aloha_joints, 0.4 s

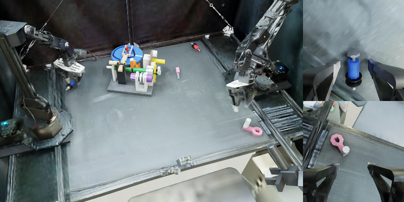R joints 28 -29 59 35 46 -101, -187 -305 98, -51 6 -86, -25 95 21, 55. L joints 62 2 42 1 45 14, 246 342 17, 0 0 -100, -68 -73 0, 44. Camera -712 228 864, 64 -19 -74, -29 -96 0
[1.089, 0.037, 0.740, 0.013, 0.785, 0.247, 0.73, 0.490, -0.499, 1.023, 0.617, 0.795, -1.757, 0.91]

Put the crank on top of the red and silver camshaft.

[1.089, 0.037, 0.740, 0.013, 0.785, 0.247, 0.74, 0.568, -0.326, 0.895, 0.623, 0.948, -1.886, 0.91]
